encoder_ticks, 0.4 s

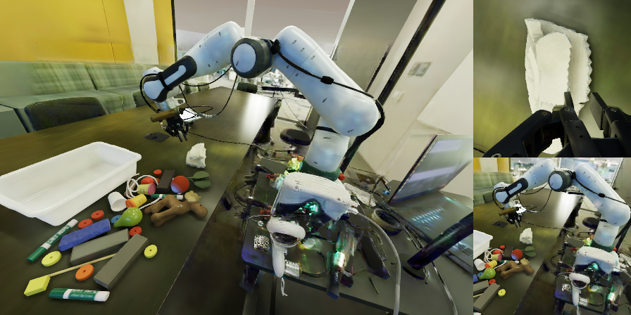R joints -5 58 -5 -65 -6 101 63, 647 -133 127, -39 -11 -91, 85 34 -40, 24. Camera 201 565 531, 16 -84 -52, -95 -27 15
1992,2706,1991,1307,1985,3197,2762,24

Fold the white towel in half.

1968,2489,2005,1047,2008,3357,2739,84
